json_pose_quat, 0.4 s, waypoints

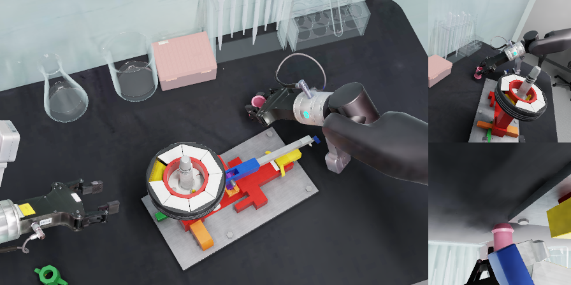R 645 -128 47, 57 42 -71, -60 80 0, 28. L 464 178 190, 21 -87 -45, -85 -39 35, 46. Camera 93 86 1089, 42 -10 -90, -23 -97 0
{"right": {"position": [0.645, -0.128, 0.047], "rotation": [0.364, -0.293, 0.876, 0.120], "gripper": 0.028}, "left": {"position": [0.464, 0.178, 0.190], "rotation": [0.399, 0.760, -0.384, 0.340], "gripper": 0.046}}

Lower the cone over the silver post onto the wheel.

{"right": {"position": [0.645, -0.128, 0.072], "rotation": [0.362, -0.294, 0.877, 0.119], "gripper": 0.000}, "left": {"rotation": [0.399, 0.760, -0.384, 0.339], "gripper": 0.045}}
